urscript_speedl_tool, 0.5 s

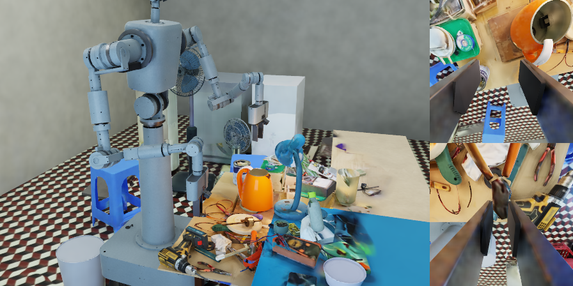R -71 841 1470, -1 100 0, -30 0 -95, 17. L 218 675 1937, 0 100 1, -53 1 -85, 48. Camera 1017, 0 34 94, 100 0 0

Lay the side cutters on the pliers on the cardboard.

speedl(in_tool([0.024, 0.027, -0.023, 0.00, -0.01, 0.12]), a=5) # right
rq_move(255) # right
speedl(in_tool([0.000, 0.000, 0.000, 0.00, 0.00, 0.00]), a=5) # left
rq_move(116) # left
